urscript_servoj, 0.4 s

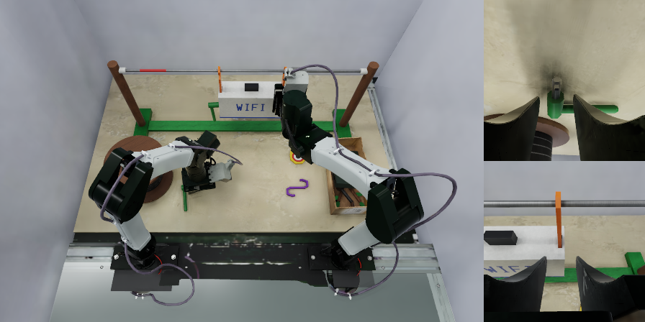R joints 34 88 63 15 33 5, 442 -127 260, 99 -1 -15, -1 -100 0, 36. L joints -33 99 57 -47 -1 47, 238 185 13, 2 0 -100, -98 -19 -2, 43. Camera -171 11 957, 48 -1 -88, 0 -100 1
servoj([0.5856, 1.5294, 1.1043, 0.2566, 0.5764, 0.0817]) # right
rq_move(150) # right
servoj([-0.5698, 1.7293, 0.9963, -0.8152, -0.0097, 0.8129]) # left
rq_move(129) # left

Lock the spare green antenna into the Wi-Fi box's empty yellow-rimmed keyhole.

servoj([0.5845, 1.5282, 1.1083, 0.2610, 0.5684, 0.0853]) # right
rq_move(151) # right
servoj([-0.5687, 1.7272, 0.9895, -0.8098, -0.0099, 0.8134]) # left
rq_move(255) # left
